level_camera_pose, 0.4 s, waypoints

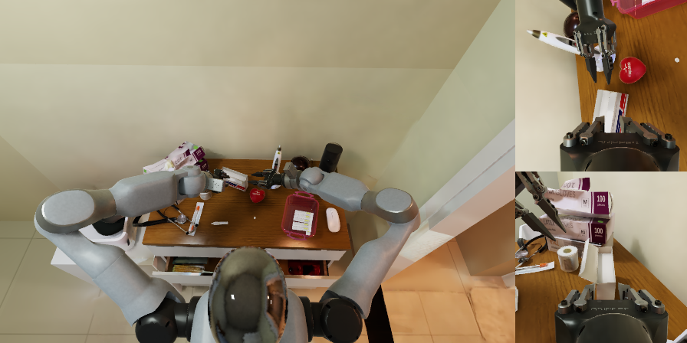R -16 1070 688, -81 47 34, 38 0 92, 36. L -109 1007 634, 34 79 51, -16 59 -79, 23. Camera 1179, 1 83 56, 100 -1 0
R496768422419547534538500592036 L473752409534579551484559421023

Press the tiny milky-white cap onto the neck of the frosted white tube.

R496767422419547535539500592036 L473754408533581548484555418022
